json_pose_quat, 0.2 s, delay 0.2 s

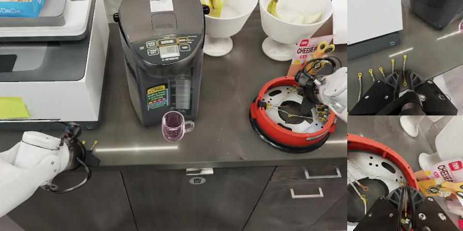R 654 -396 63, 66 6 -75, 66 -53 53, 0. L 491 228 16, 49 -20 -85, -37 -93 0, 12. Camera 17 12 869, 57 -3 -82, -6 -100 0
{"right": {"position": [0.654, -0.396, 0.063], "rotation": [0.145, 0.813, 0.462, 0.323], "gripper": 0.000}, "left": {"position": [0.491, 0.228, 0.016], "rotation": [0.052, 0.943, -0.182, 0.272], "gripper": 0.012}}

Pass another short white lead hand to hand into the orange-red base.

{"right": {"position": [0.656, -0.396, 0.052], "rotation": [0.143, 0.813, 0.463, 0.324]}, "left": {"position": [0.492, 0.229, 0.010], "rotation": [0.053, 0.943, -0.185, 0.270], "gripper": 0.011}}
